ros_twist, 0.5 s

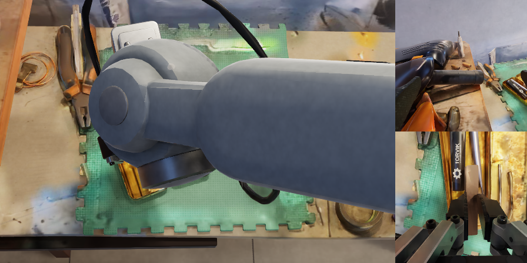R 528 29 45, 20 6 -98, 28 -96 0, 14. L 419 224 221, 96 -11 -27, -12 -99 -2, 100. Camera 297 1 705, 36 -6 -93, -2 -100 6

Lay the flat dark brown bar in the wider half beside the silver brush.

right_twist: {linear: {x: -0.001, y: 0.001, z: -0.050}, angular: {x: 0.01, y: 0.00, z: 0.04}}
right_gripper: {position: 0.000}
left_twist: {linear: {x: 0.000, y: 0.000, z: 0.000}, angular: {x: 0.00, y: 0.00, z: 0.00}}
left_gripper: {position: 0.100}
